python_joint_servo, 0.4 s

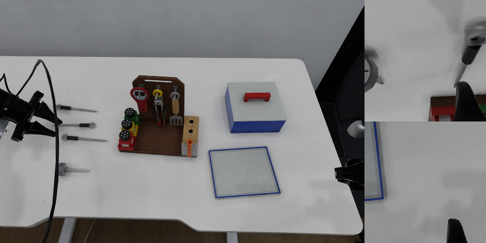R joints -21 68 -23 16 30 -33, 206 -353 157, 33 0 -94, -1 -100 0, 36. L joints 26 133 -82 -35 66 -40, 368 352 62, -2 -62 -79, 100 -4 1, 32. Camera 9 -10 634, 56 1 -83, 2 -100 0
right.servo_j([-0.362, 1.195, -0.396, 0.288, 0.528, -0.574])
right.gripper.move(0.036)
left.servo_j([0.454, 2.313, -1.437, -0.608, 1.157, -0.704])
left.gripper.move(0.032)

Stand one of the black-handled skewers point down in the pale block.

right.gripper.move(0.037)
left.servo_j([0.433, 2.333, -1.424, -0.613, 1.116, -0.697])
left.gripper.move(0.033)
